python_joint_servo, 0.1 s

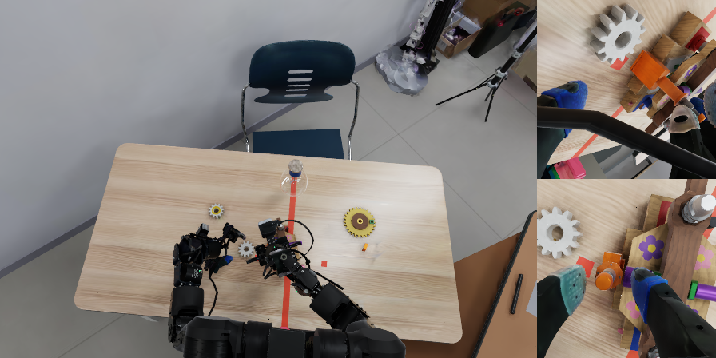R joints 25 -1 -55 71 21 -26 -55, 310 68 85, 45 23 -87, 43 -90 -2, 30. L joints -13 -23 -1 63 -76 23 69, 300 165 73, 29 -61 -74, 66 -43 62, 80. Camera -28 50 1249, 44 3 -90, 9 -100 1
right.servo_j([0.442, -0.010, -0.956, 1.233, 0.371, -0.451, -0.961])
right.gripper.move(0.030)
left.servo_j([-0.224, -0.407, -0.017, 1.101, -1.332, 0.403, 1.202])
left.gripper.move(0.080)

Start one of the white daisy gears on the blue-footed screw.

right.servo_j([0.444, -0.009, -0.956, 1.240, 0.369, -0.451, -0.958])
right.gripper.move(0.033)
